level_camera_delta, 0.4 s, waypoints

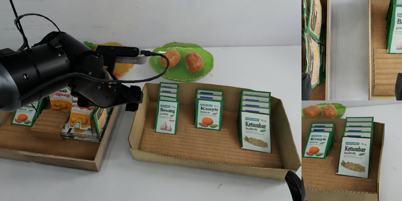R 301 390 174, -7 27 96, 100 8 6, 100. L -88 362 346, 10 88 47, 99 -3 -17, 78. Camera 530, -2 72 70, 100 2 0

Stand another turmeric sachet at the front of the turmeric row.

L319497511495502503501
